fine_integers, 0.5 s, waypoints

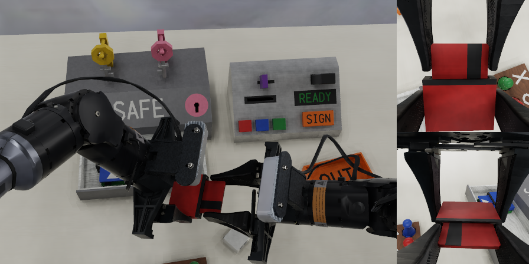R 246 1 159, 26 88 -39, 96 -23 12, 48. L 257 44 153, 0 -52 -86, -97 22 -13, 63. Camera -16 37 729, 55 -2 -84, -4 -100 0
24611,136,15898,-16795,-14370,-12339,4789,25686,4408,15324,16755,-21775,6025,6260

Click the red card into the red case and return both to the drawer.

24574,140,15809,-16747,-14289,-12365,6172,25592,4043,15527,16695,-21689,6113,2162
